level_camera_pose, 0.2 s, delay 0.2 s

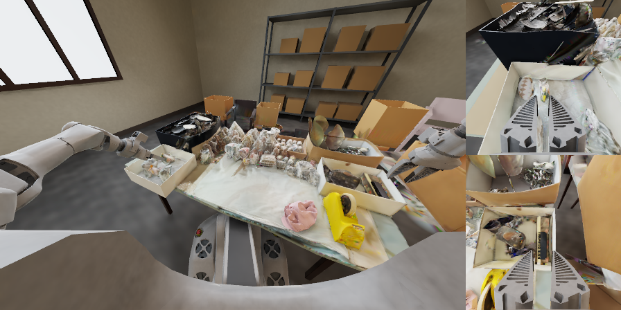R 709 407 397, 10 97 23, 91 0 -41, 48. L -459 494 655, 25 76 60, 92 0 -38, 29. Base. Camera 587, 0 58 81, 100 1 0
R677602349510597523591500459048 L385624414525576560592500462029 B500500500

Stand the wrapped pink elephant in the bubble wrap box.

R677602349510597523591500459050 L384610411525577559592500461031
